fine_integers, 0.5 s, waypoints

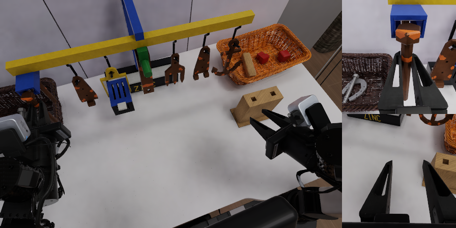R 219 -208 227, 89 18 -42, 20 -98 -1, 35. L 393 237 263, 100 -6 -2, -6 -100 1, 11. Camera 89 50 655, 43 -16 -89, -34 -94 0
21894,-20790,22676,-25435,-2437,-16259,3534,39252,23719,26278,22069,-575,21726,1131

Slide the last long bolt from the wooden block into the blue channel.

21901,-20797,22680,-25435,-2429,-16263,3602,40853,23566,26326,22063,-595,21736,0
